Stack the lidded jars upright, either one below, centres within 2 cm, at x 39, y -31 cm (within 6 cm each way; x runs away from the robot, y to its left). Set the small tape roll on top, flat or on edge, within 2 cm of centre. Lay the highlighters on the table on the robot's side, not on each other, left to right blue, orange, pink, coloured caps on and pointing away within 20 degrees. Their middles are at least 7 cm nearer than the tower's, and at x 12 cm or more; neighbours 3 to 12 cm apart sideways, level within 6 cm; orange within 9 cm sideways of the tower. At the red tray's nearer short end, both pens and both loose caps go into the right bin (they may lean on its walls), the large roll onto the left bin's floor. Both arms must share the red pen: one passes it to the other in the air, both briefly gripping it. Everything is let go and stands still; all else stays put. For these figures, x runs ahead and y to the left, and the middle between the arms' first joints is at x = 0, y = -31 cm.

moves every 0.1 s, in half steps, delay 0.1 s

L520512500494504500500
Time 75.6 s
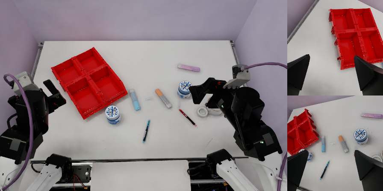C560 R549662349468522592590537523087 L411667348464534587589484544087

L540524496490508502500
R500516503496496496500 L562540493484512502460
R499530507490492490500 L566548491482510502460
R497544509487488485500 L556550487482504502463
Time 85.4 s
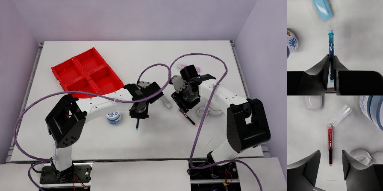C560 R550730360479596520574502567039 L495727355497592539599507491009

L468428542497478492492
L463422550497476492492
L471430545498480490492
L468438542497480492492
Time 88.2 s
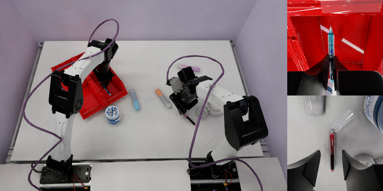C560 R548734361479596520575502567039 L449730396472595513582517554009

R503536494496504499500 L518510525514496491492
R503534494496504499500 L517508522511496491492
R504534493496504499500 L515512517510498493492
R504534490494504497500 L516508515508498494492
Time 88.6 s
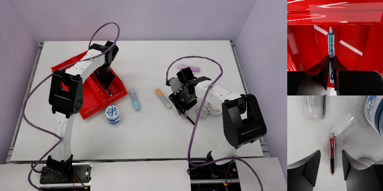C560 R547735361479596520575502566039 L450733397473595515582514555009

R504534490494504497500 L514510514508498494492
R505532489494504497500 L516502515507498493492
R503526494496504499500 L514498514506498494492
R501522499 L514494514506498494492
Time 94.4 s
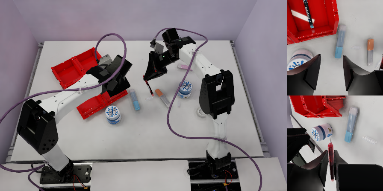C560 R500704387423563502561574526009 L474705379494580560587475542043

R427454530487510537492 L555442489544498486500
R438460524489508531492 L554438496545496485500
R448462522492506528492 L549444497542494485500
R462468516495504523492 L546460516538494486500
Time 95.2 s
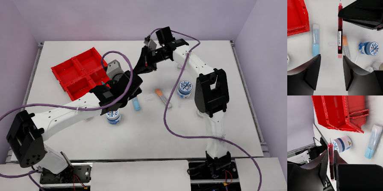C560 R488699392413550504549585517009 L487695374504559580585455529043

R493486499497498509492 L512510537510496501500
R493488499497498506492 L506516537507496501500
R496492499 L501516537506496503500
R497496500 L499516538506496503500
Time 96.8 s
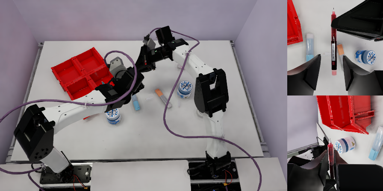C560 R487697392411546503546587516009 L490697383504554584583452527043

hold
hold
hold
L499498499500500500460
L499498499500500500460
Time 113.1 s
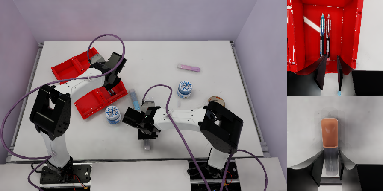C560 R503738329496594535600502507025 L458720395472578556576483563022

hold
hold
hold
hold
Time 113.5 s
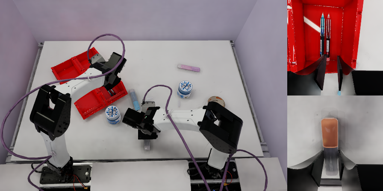C560 R504738330497593536600501506025 L458720395472578556576483563022

R501500499500500500517
R500500500500500500517
R500500500500500500515
hold
hold
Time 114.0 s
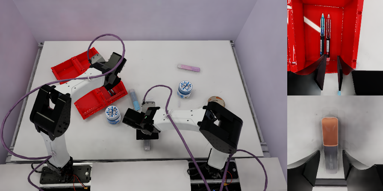C560 R504738330497593536600501506041 L458720395472578556576483563022

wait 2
R494486503
R490472504
R490444504
R490418504
R519418507503496503500 L500476500
R553426509503494503500 L500452500
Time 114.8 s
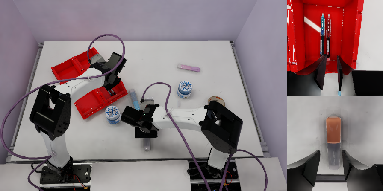C560 R502734330497593536600501506041 L458720395472578556576483563022

R582436512506492503492 L514428494501506501518
R598448519506490500492 L532404489503512503518
R601462522506488497494 L541396484503516503513
R597468520506484497500 L560414469503520506500
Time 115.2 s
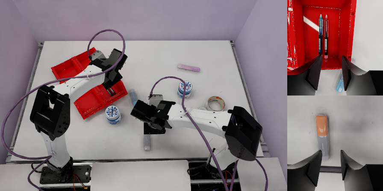C560 R510725332493592539600505507033 L459715396472578556577483562039

R594472518506482500500 L570438459502522507500
R594472518506482500500 L577456452502522510500
R568478513503482500500 L557466463502516507500
R565480510503480500500 L559476470502516507500
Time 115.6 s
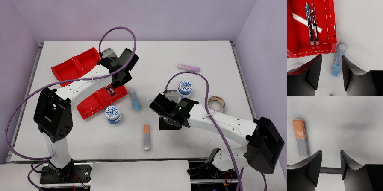C560 R526721336492590543599504510033 L473707391478577560585485551039

R568486507501480501500 L559490473502514507500
R584486508501480501500 L571498469502518510500
R564482508503482503500 L562496473502514507500
R560480507503478503500 L567494473503516506500
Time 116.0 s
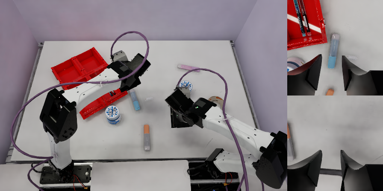C560 R537719338491589545599504512033 L481707387480576562589487545039

R564486506501476501500 L566492477506514506500
R578488505501476501500 L574496474506516506500
R562488504503480503500 L562494479504512504500
R555486503503474503500 L567498476504514504500
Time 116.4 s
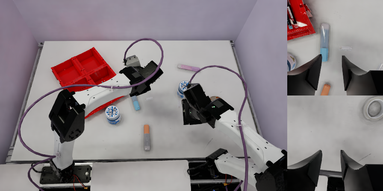C560 R550716341489587548599504514033 L494710382484575564593491534039

R554488504503472503500 L567498479504514504500
R568488510504472504500 L577500477506518506500
R554490507504476504500 L563500480504514504500
R548488510506470506500 L567502476503516506500
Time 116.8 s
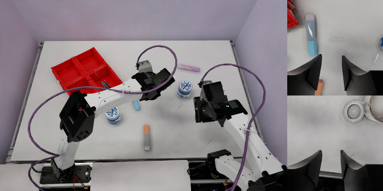C560 R560714343488586549598504517033 L504712379487574566596492528039

R547486514506468506500 L567502479506516506500
R561482523509470508500 L579502478506520506500
R547480523510474507500 L562502479504518507500
R543470527513468507500 L566506477504518507500
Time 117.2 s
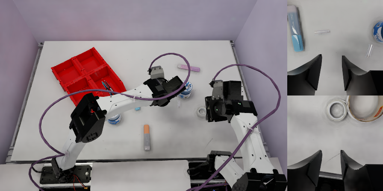C560 R572715344486586548598504520033 L515716375490573568598494520039

R547462531519466507500 L569506480506518506500
R564458537520468508500 L579508481506520506500
R549464530519474507500 L559504482504518507500
R536466529519472507500 L555504483504516507500
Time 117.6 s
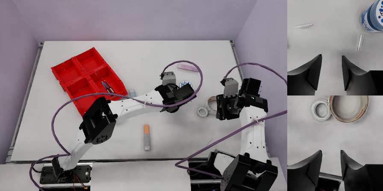C560 R585714346483586548597506524033 L527721371496572569600497509039

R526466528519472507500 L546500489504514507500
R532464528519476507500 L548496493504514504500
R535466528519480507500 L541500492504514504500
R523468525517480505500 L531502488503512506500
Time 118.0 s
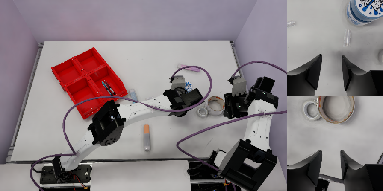C560 R592713348478584549595506531033 L535725370499571571600499502039

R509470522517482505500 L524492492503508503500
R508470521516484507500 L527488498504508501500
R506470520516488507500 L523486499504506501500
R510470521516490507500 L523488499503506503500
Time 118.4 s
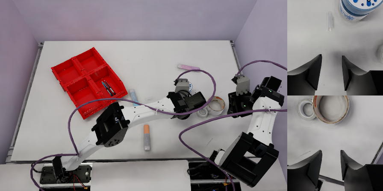C560 R595712349476584549593506535033 L539727369500571571600501498039

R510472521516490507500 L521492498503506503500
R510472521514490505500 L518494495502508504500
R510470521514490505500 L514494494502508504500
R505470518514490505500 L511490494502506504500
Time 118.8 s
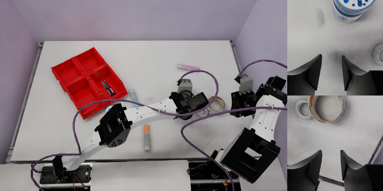C560 R598712350475583550593506536033 L542728369502570571600502496039

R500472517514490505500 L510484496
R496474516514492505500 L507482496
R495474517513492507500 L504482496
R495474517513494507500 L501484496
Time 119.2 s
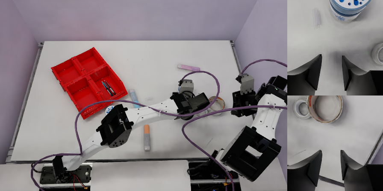C560 R599711350475583550593506537033 L543729369502570571600502495039

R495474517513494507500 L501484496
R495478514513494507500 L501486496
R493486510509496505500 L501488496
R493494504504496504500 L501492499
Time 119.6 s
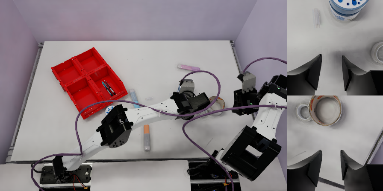C560 R599709352472580553592506539033 L543727369502570571600503494039

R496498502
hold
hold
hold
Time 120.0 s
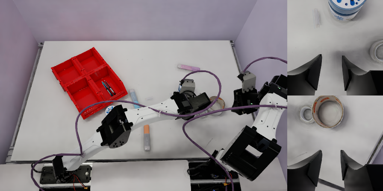C560 R598708352470579554591507541033 L543726368502570572600503494039

hold
L488504521504496498500
L475506540507494498500
R490510496507494501500 L465510566513492498500
R477518495513486504500 L460504586518490495500
R473522494514484505500 L469480590521488490500
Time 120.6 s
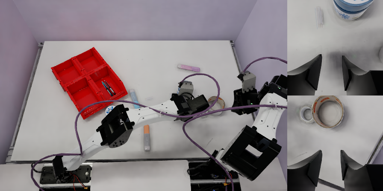C560 R598708352470579554591507541033 L541731369500569572600507494039

R464532494519476507500 L477470591525488485500
R463530501524472507500 L486466581525490482500
R468526502524476504500 L491470561522494485500
R466528506526474505500 L497482544517496485500
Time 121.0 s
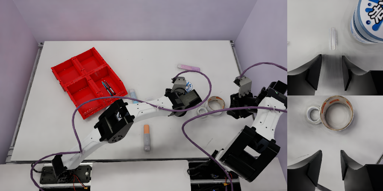C560 R594713351461574555586508551033 L535736381495563577600508500039

R468524508528474505500 L496496533513496490500
R469524509527474506500 L493502524508496491500
R470524508524476507500 L491506519504496493500
R473522511523478505500 L489510514
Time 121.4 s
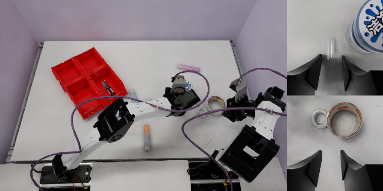C560 R590716352453567557579505561033 L536736385496558581600505501039

R475524509517482505500 L486512512
R476524508516484507500 L486514509
R480520506511488505500 L486514509
R483516503509492505500 L489512506499500499500
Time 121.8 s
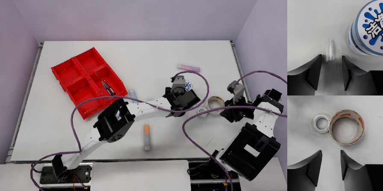C560 R588718354447562558574501567033 L536736385497557582600503502039

R484514499504494504500 L494508503
R486512497502496504500 L496506502497502497500
R486514495 L496508502
R486514495 L496508502
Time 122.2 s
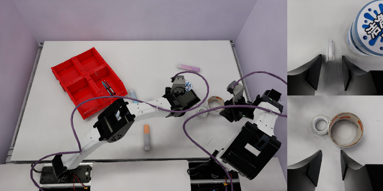C560 R588718354446561558573499568033 L536736386497556582600503502039

R489512495 L496508502
R491508497 L496508502
R497502500 L496508502
L494506500
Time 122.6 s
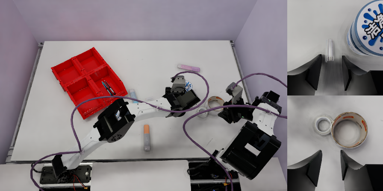C560 R587720354445560558573501569033 L536736386497556583600503502039

L493506499
L493506499
L493506499
L494506497
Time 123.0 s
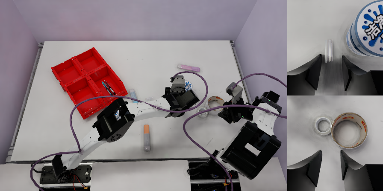C560 R587720354445560558572500569033 L536736386498556583600501501039

L494506497
L494506497
L494506497
L494506497499500504461
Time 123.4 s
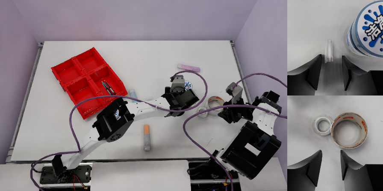C560 R587720354444560558572500569033 L537736386499557582600500501039

L494504497499500504461
L494506497499498504474
L496504499500498503487
L497504500500498503487
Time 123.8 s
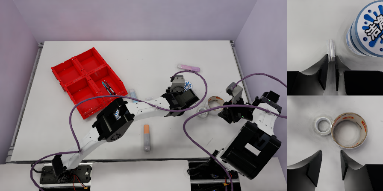C560 R587720354444560558572500569033 L537736386499557582600500501014

L497504500500498503487
L499480501
L503456503
L487420507499494499490
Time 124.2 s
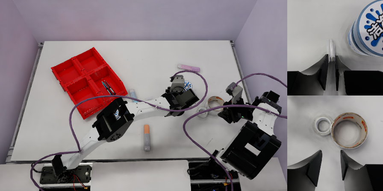C560 R587720354444560558572500569033 L535736385497559581600504501014

L478386515500488492490
L458382521500482486490
L444376524502478480490
L440372525507478476490
